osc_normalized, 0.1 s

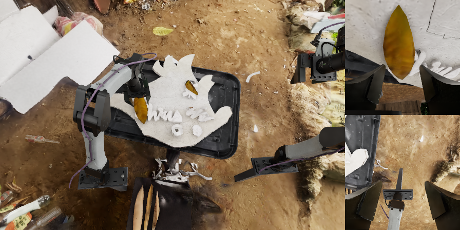R 274 -446 307, 45 1 -89, -1 -100 -2, 87. L 342 230 75, 7 -9 -99, 13 -99 10, 71. Camera -137 146 910, 43 -8 -90, -8 -100 5

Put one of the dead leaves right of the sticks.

[0.000, 0.000, 0.000, 0.000, 0.000, 0.000, -1.00, -0.002, 0.001, 0.003, 0.000, 0.000, 0.000, -0.64]
